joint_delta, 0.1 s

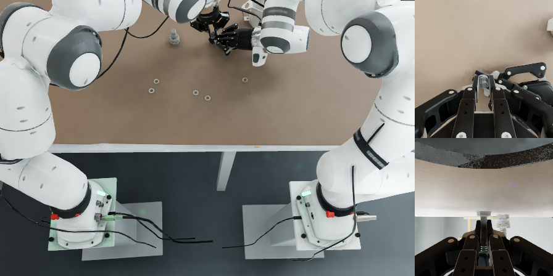R joints -1 25 25 -123 113 141 28, 558 -34 25, 33 85 -41, -93 36 -1, 10. L joints -30 25 -13 -102 5 139 -45, 558 -31 61, 14 -17 -98, 6 -98 18, 18. Camera -219 6 985, 37 -2 -93, 0 -100 2

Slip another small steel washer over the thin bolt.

R503504499502494507504490 L499496500498500502499482
